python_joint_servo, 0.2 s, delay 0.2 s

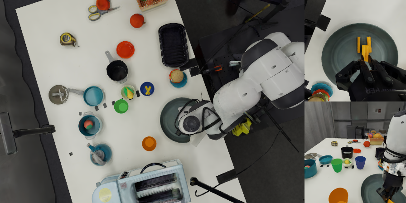R joints 8 22 7 -144 -1 167 73, 429 130 37, -3 4 -100, 83 55 0, 20. Camera 586 53 1369, -3 -8 -100, -95 32 0
arm.servo_j([0.145, 0.392, 0.116, -2.520, -0.024, 2.916, 1.271])
arm.gripper.move(0.020)

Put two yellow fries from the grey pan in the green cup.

arm.servo_j([0.119, 0.311, 0.148, -2.544, 0.015, 2.852, 1.242])
arm.gripper.move(0.000)
